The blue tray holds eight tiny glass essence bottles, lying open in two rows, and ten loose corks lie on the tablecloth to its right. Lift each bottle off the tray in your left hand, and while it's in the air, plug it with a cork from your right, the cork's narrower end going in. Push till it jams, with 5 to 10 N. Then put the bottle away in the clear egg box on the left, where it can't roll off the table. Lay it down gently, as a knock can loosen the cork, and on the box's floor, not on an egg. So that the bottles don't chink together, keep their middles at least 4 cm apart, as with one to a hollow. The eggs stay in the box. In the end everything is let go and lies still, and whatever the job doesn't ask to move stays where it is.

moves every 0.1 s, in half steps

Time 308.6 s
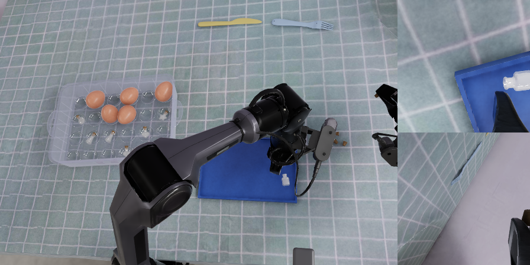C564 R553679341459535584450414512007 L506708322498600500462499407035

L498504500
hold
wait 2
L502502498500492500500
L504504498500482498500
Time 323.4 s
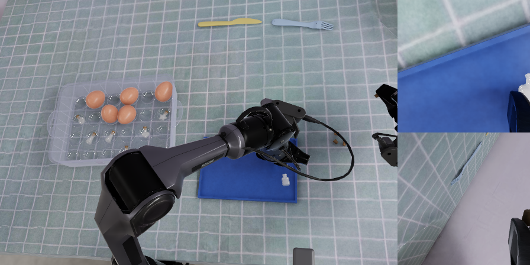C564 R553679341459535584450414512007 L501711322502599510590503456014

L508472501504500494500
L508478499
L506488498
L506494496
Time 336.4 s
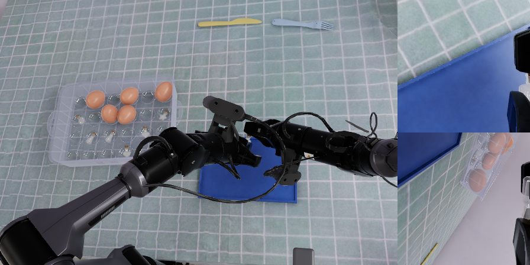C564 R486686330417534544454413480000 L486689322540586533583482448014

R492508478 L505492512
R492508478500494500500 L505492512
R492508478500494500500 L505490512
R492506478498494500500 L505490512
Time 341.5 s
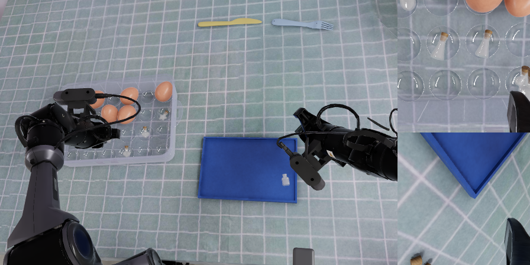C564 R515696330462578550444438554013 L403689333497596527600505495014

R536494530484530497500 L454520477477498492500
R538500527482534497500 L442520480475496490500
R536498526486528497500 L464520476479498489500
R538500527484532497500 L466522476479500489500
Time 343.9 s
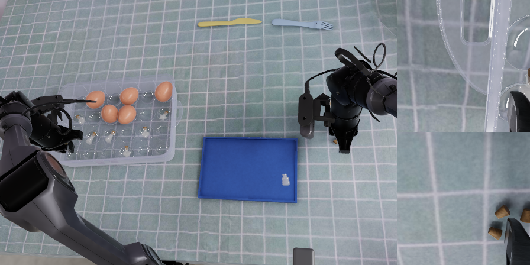C564 R536711333503600499512501599013 L374707336498600500600502500014

R513502513496514504500 L528520472487502493500
R513498513498512504500 L528520472485502491500
R513492515498512504500 L528518472485502491500
R513488515498512506500 L528516472485502491500
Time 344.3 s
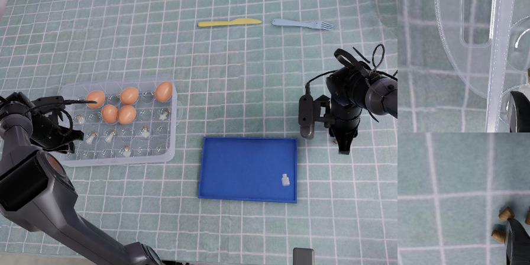C564 R536712332503600497513502599013 L374707336498600500600502500014

R513488515498512506500 L528514472487502491500
R513488515498510504500 L528514472487502491500
R511488515498510504500 L524512476489502493500
R509490513500508504500 L519506483492502495500
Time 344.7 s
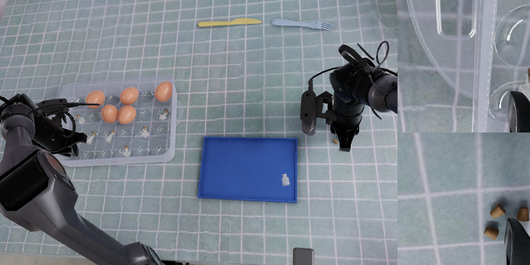C564 R537712334502600498517502599013 L376709334500600497600500499014

R506492506 L511502489494502496500
R504496500 L504500494
R500496498
hold
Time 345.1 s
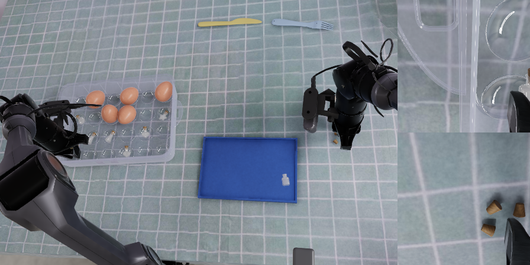C564 R538712334501600497518503598013 L377709333501600495600499498014

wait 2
R498502500
R496506498502502500500
R496512498
R498516498
R500518496
R500520496
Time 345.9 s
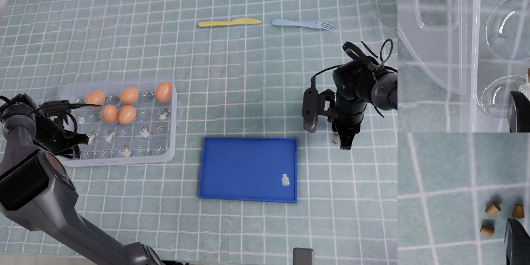C564 R538712335501600498518502598013 L377709333501600495600499498014

R500522494
R500520494
R500518494
R500514494
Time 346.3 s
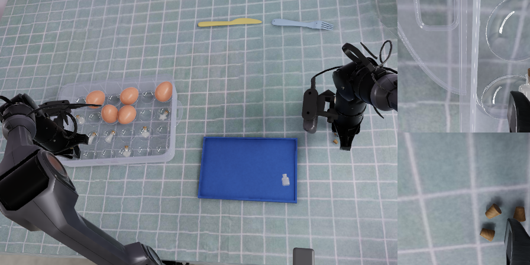C564 R538713335501600498519502598013 L377709333501600495600499498014

R500514494
R500514494
R500514494
R502510496
R500506496
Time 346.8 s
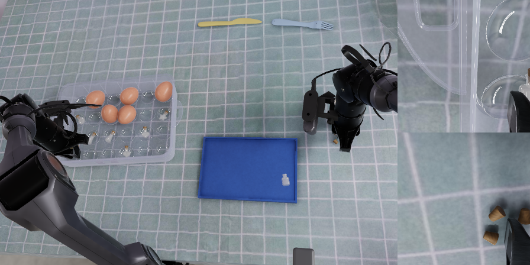C564 R538714334501600497520502598013 L377709333501600495600499498014

hold
hold
hold
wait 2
R500500500498500500495 L500500500500500500507
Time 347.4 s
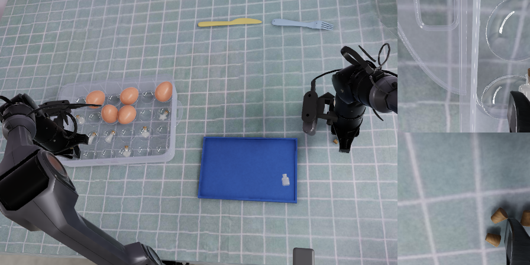C564 R538714334501600497520502598012 L377709333501600495600499498014

R500500500498500500495
R500500500500500500495
R500498502500500500495
R500500502500500500495
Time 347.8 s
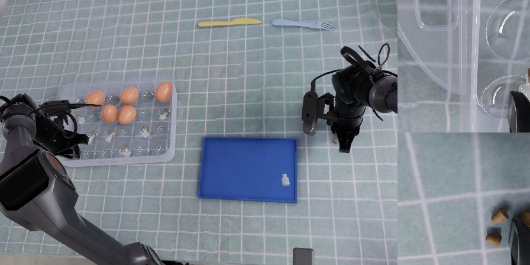C564 R538715334501600497520503598007 L377709333501600495600499498014

R500500500500500500495
R500500502500500500507
hold
hold
hold
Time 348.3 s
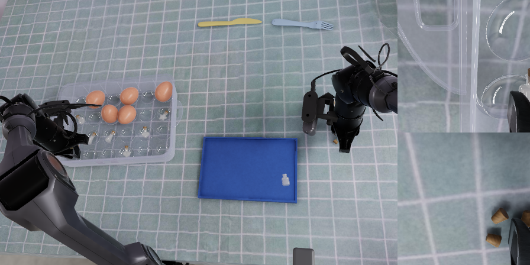C564 R538715334501600497520503598007 L377709333501600495600499498014

R500486502 L500500500500500500514
R498474502 L500500500500500500508
R498458502 L500498500
R498444500 L500494500
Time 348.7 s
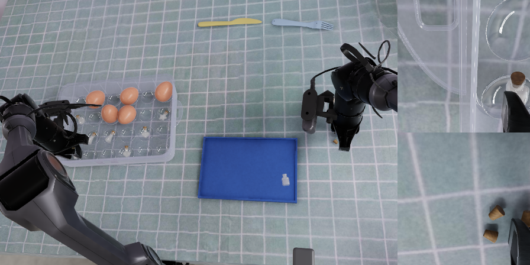C564 R538712334501600497520503598007 L377709333501600495600499498023

R498448502510492501500 L500472502508500499500
R500458502520484503500 L500448502518498499500
R500470500526476502500 L510426503526498500500
R500478500528472502500 L522414502530494498500
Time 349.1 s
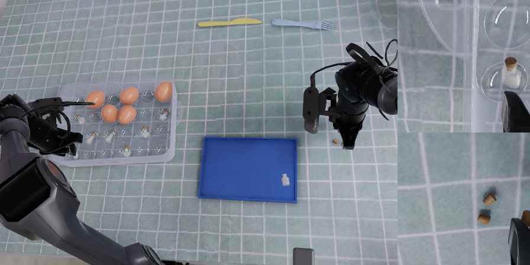C564 R537706334500600505513495599007 L377701332500600503600500499023

R500482502524474502500 L528426500526494498500
R500482504524476502500 L552448494516492497500
R500480504524476500500 L573470489508488495500
R498480504526476500500 L587480486502484494500
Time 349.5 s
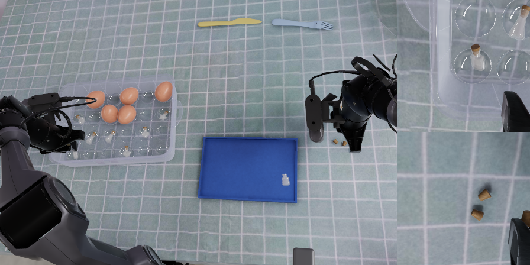C564 R538704335498599517500483599007 L385693331500599511600499503023

R498480502526476502500 L593488487500484494500
R498480502526476502500 L591492486498486498500
R498480502526476502500 L589496482498488500500
R498484502518482501500 L561496488498490500500
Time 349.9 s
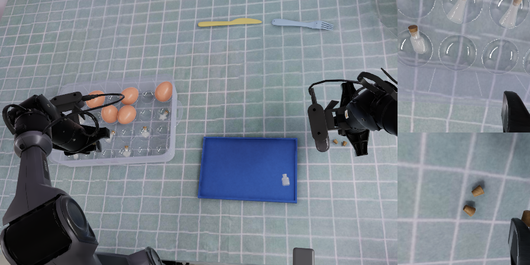C564 R537702335494596529489471595007 L400692328502600509599497510023

R498482502518482501500 L559496488500492500500
R498482502520480501500 L567498487
R498480502524476502500 L581498484500496502500
R498484502520482503500 L559498490
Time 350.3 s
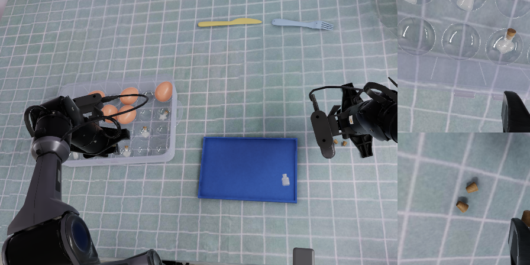C564 R537701335490593536480462591007 L411692326501600507599498512023

R496482502520482503500 L559498490
R498480502522480500500 L569498487
R498478502524478500500 L581498484
R498482502518482501500 L559498490504498502500
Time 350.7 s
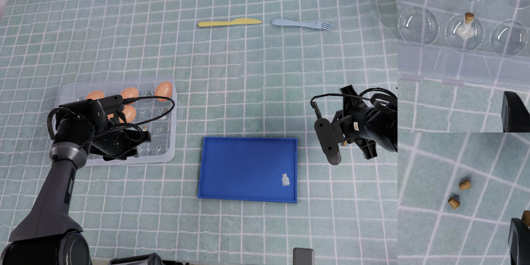C564 R537699335486589544472454584007 L423692323500600506599499512023

R498482502520482503500 L559498490504500502500
R498480500522482502500 L567498489504504502500
R500478502524480502500 L581498486506504502500
R502480504518486501500 L560498492506502502500
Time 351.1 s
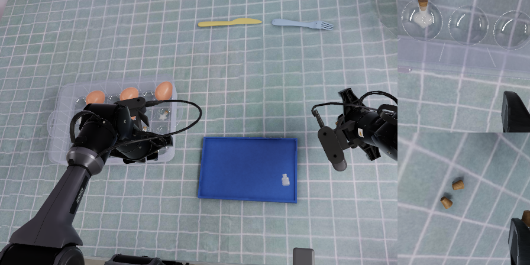C564 R536697335480584551464446576007 L434692321499600507600500509023

R502480504520484501500 L560498492506502500500
R502480502522484502500 L568498491506504500500
R502478502526480502500 L581500488508506499500
R502480502520484501500 L562500492506504500500
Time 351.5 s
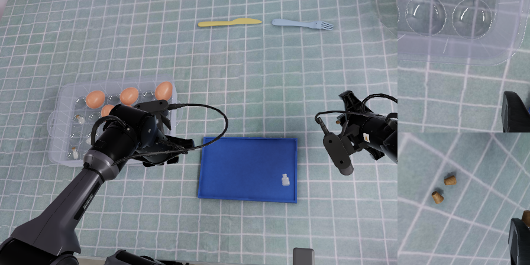C564 R536695335474578557458438567007 L445692318498600508600501506023

R502478504520484501500 L562504492506502500500
R502478502522484502500 L572510491504504500500
R502476502526482502500 L584514490504506500500
R500480502520486503500 L564512496
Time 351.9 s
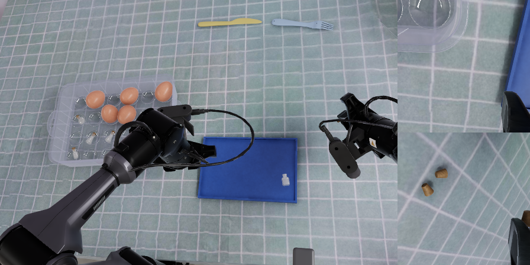C564 R536693336469572562453432556007 L455694315497600509600502502023

R500478502520484503500 L566512497502502500500
R500476502522484502500 L574514497502502500500
R500474498524482504500 L588516496502504498500
R500478498520488505500 L568512499
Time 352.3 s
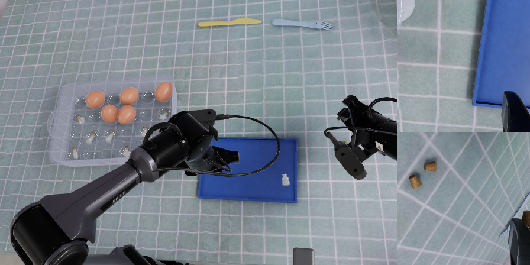C564 R536691336463565566449426544007 L465696313495600507600505500023

R500476500520486503500 L570512499
R500476500524484502500 L578516497504500498500
R500472498526482504500 L592520496
R500478496520486503500 L570514499
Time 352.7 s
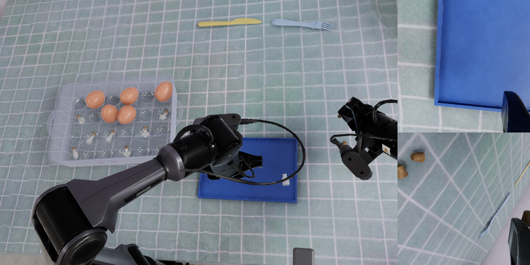C564 R536689336457557569447421532007 L476700311494600507600506499023

R498476498520486503500 L570514497506498496500
R498476498524484502500 L578516495506496496500
R500474496526482504500 L592520492506494496500
R500480496520486503500 L572516495506496496500
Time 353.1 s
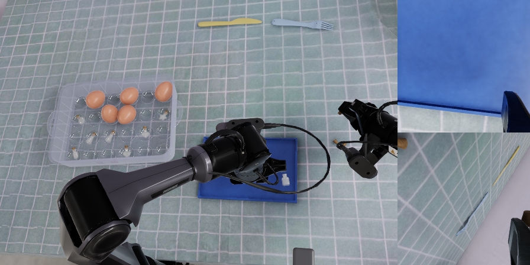C564 R535685337450548572446418518007 L487703309493599508600507501023

R498484494518488503500 L566514495506496494500
R500488494516488503500 L562512498506494494500
R500488496516490503500 L564512498506494494500
R500488494514490503500 L558510498506496494500
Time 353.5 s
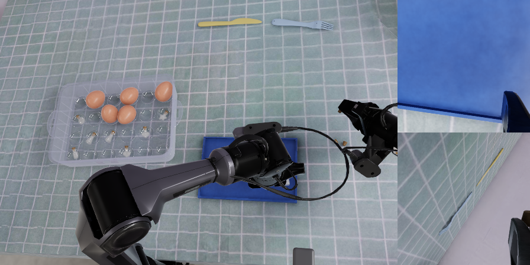C564 R535683337445541573447416507007 L495706308493599510600506504023

R500492494510492501500 L546508499504496494500
R502494494506496502500 L540506499504498494500
R502498494 L536504499504498494500
R502500494 L534504500504498494500
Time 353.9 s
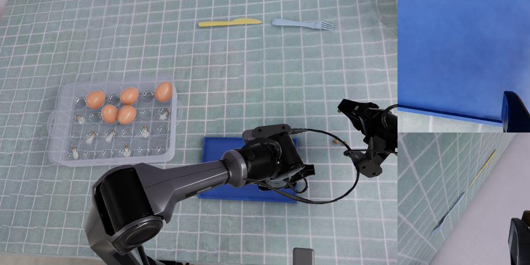C564 R535682336443539572447416503007 L499707307494599510600506506023

R502500496 L532502500504498494500
R502500496 L532502500504498494500
L534502500503498492500
L530502502504498494500
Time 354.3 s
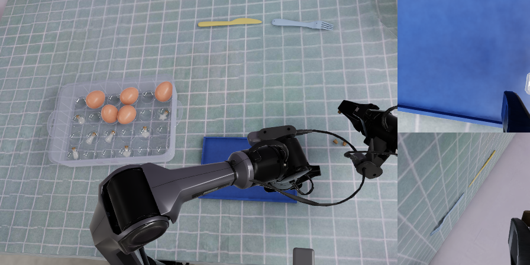C564 R535682336443538572447415503007 L502708306494599511600505507023

L524500502504498494500
L520500503504500494500
L516498503504500494500
L516498503504500496500
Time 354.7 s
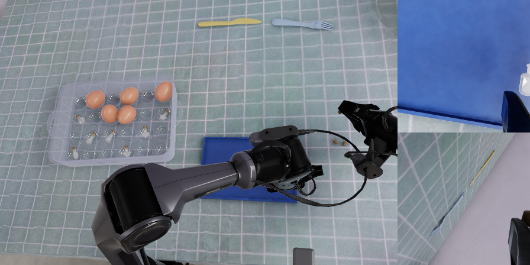C564 R535682336443538572447415503007 L503708307495599511600504508023

L514498501
L514498501
L512500501
L508500501
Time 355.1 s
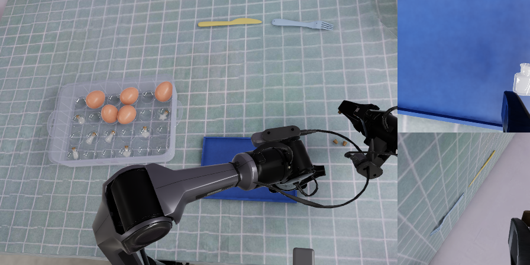C564 R535682336443538572447415503007 L504708307496599513600503508023

L504500502
hold
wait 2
L498506502500504498500
L498510502498508498500
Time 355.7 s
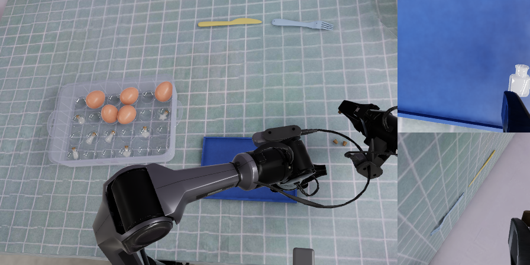C564 R535682336443538573447415503007 L505708307498599513600501507023

L496510502498508500500
L490508501498506502500
L488518497
L488528497
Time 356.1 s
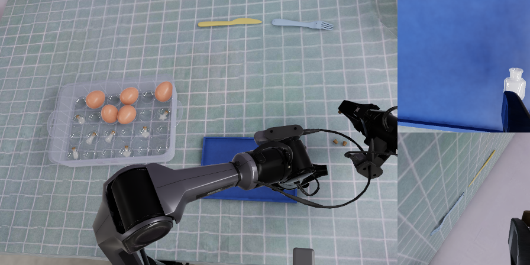C564 R535682336443538573447415503007 L506709307499599513600500505023

L488530497
L488530499
L488524499
L488518501
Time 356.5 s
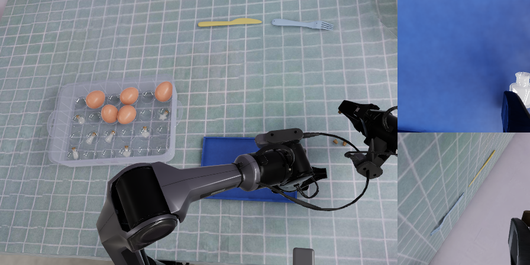C564 R535682336443538573447415503007 L506712307499599513600500504023

L488514499
L488510499
L488510499
L488510499
L488510499498498504495
L488510499498498504495
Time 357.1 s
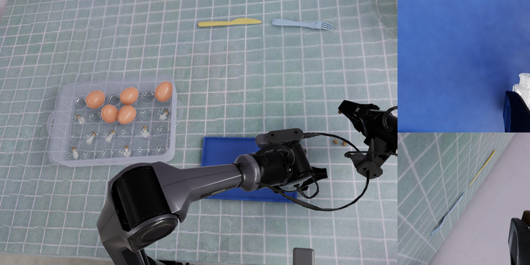C564 R535682336443538573447415503007 L506712307499599513600500504019

L488510499498498504492
L490506499498500504492
L494502498498500502493
L496502500500500502494
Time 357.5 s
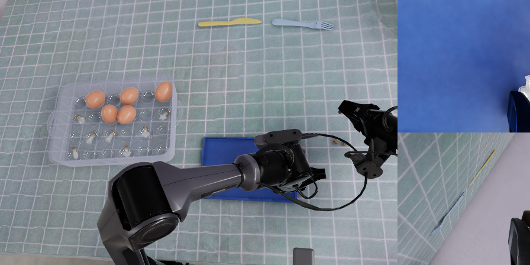C564 R535682336443538573447415503007 L505713307499599513600500504014

L496502500500500502495
L496502498500500502495
L496500498500500502506
L496500500
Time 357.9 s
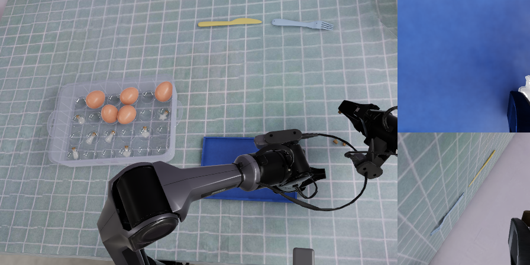C564 R535682336443538573447415503007 L505713307499599513600500504014

L496490500
L496480500
L496466500
L500450502
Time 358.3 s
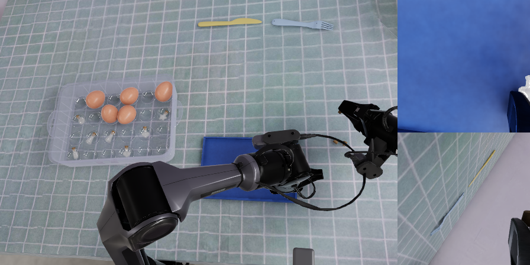C564 R535682336443538573447415503007 L503713307495599512600505505014

L508454503
L516458505501500490500
L520468503501500490500
L520472503501500490500
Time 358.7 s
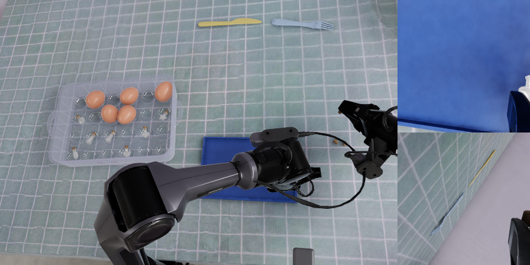C564 R535682336443538573447415503007 L502711307493599512600506505014

L520472503501500490500
L522474502501500490500
L518478501501500492500
L510486499
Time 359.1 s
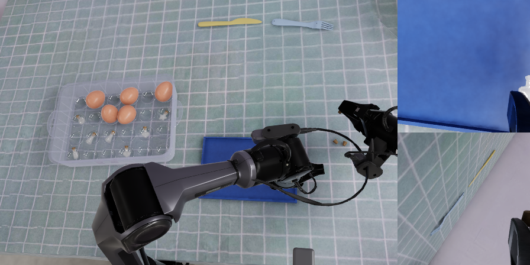C564 R535682336443538573447415503007 L504708308497599513600503505014

L506494498
L504498498
hold
hold
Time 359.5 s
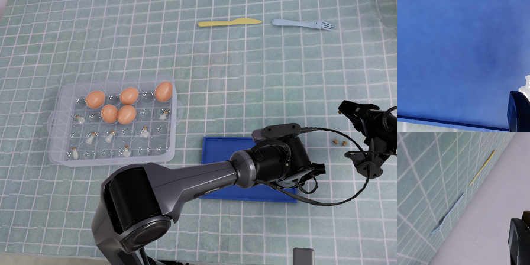C564 R535682336443538573447415503007 L505707308498599513600502505014

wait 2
L490496503500508496500
L480490503501516492500
L466484508503524484500
L457482511507530479500
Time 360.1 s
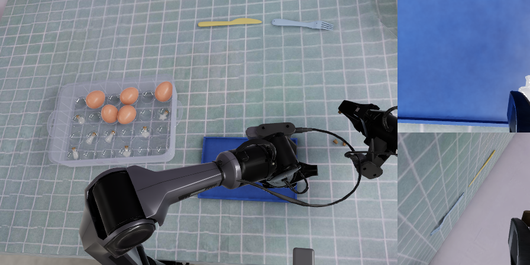C564 R535682336443538573447415503007 L501704308503599513600497495014

L455482513510534477500
L455480513512536475500
R476502496498492502500 L455480515516534475500
R451504491498486502500 L455478515520532477500
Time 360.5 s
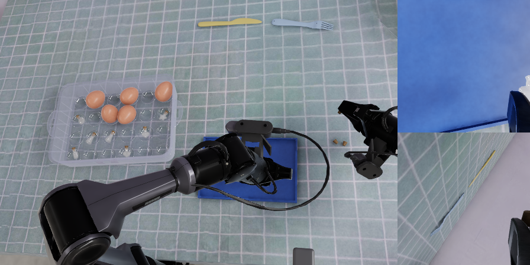C564 R534683335442539572447415503007 L492700310519597517596485475014

R427504489498478502500 L461480515523528478500
R413502490498474504500 L465482512525524482500
R417500494500476504500 L473486512521520485500
R415500492500476504500 L475488510521516487500
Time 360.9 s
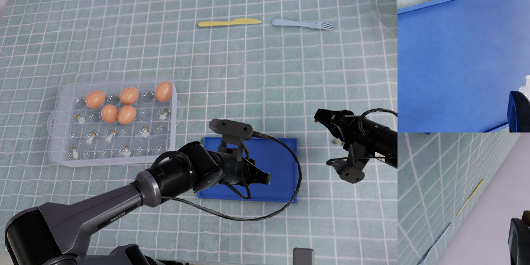C564 R521684333433539563448415497007 L486696311531592525590481460014

R411500488500476504500 L477488512521514488500
R415498490500478506500 L479490510519512489500
R415500490500478506500 L483492509517510491500
R411500490500478506500 L484494507515508491500
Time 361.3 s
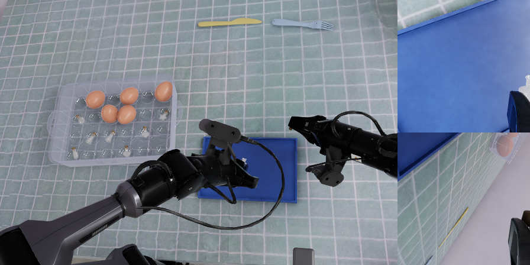C564 R508686331425538553450414491007 L483694312537587531585481452014

R415498492500480506500 L486496507514506493500
R419496492500480506500 L492498507510502495500
R425498491500484506500 L498500506506500496500
R433498491500484506500 L500502506
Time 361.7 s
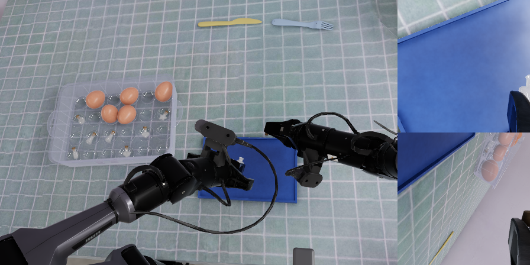C564 R496686329419537545453413486007 L481693312540586533584481449014

R453498493500488504500 L498504504
R460496497500492504500 L501502508
R462494495502492504500 L503500510
R459496493502490504500 L505498512
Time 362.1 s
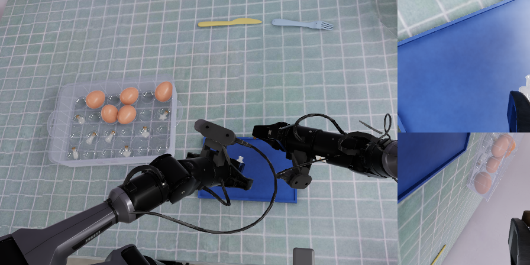C564 R490687328416536541454413484007 L481693313540585534584481449014

R468496496502492504500 L505498512
R476494500500496504500 L509494515
R484492499 L511492519
R486492499 L511496517
